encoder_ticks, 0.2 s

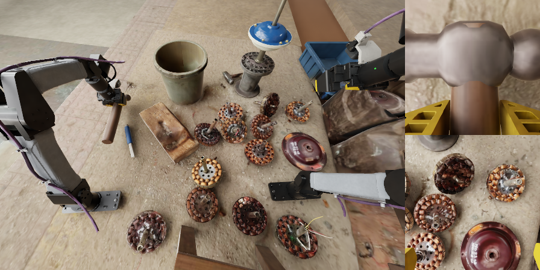R joints -12 78 98 -83 -5 -12, 277 -445 315, 46 -1 -89, 1 -100 1, 93. L joints -3 124 97 -55 -2 -7, 447 384 56, 15 3 -99, 8 -100 -2, 37. Camera -33 -5 617, 45 -5 -89, -5 -100 3
1909,2933,3162,1100,1988,1911,93,2016,3457,3152,1425,2024,1966,37

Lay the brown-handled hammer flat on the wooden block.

1909,2933,3162,1100,1988,1911,93,2002,3414,3225,1346,2018,1934,0
